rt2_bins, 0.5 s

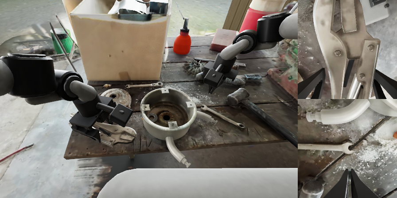R 464 -172 83, -12 10 -99, 61 79 1, 4. L 299 193 78, -7 -14 -99, -94 35 2, 64. Base. Camera 63 61 452, 70 0 -72, 0 -100 0

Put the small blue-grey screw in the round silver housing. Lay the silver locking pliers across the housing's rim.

0 137 174 147 130 137 35 255 175 142 161 131 125 178 191 128 128 128
